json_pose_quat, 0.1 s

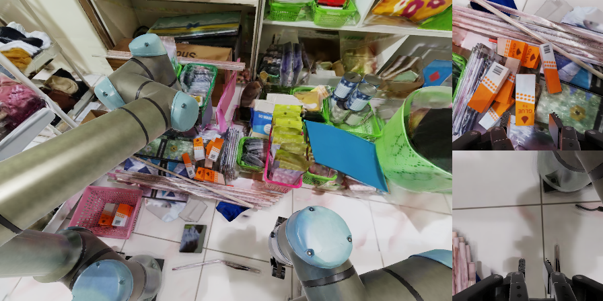R 122 -118 176, 0 0 -100, -99 17 0, 24. L 476 177 214, -6 -15 -99, -25 96 -13, 49. Camera 81 -1 757, 51 6 -86, 8 -100 -2
{"right": {"position": [0.122, -0.118, 0.176], "rotation": [0.000, -0.644, 0.765, -0.001], "gripper": 0.024}, "left": {"position": [0.476, 0.177, 0.214], "rotation": [0.041, 0.124, -0.989, 0.071], "gripper": 0.049}}

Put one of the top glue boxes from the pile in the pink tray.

{"left": {"position": [0.476, 0.175, 0.207], "rotation": [0.042, 0.125, -0.989, 0.071], "gripper": 0.050}}
